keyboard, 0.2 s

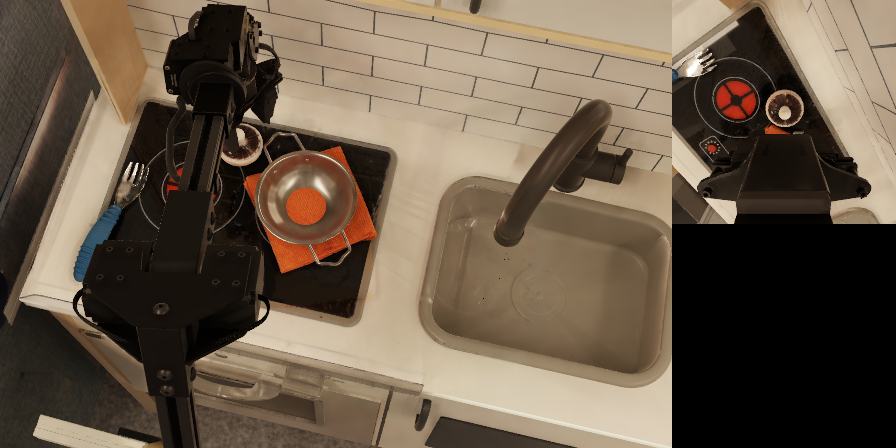R -88 787 417, -1 100 -1, 70 1 71, 35. Camera 872, 0 93 37, 100 0 0

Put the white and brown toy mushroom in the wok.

> a3 f4 w2
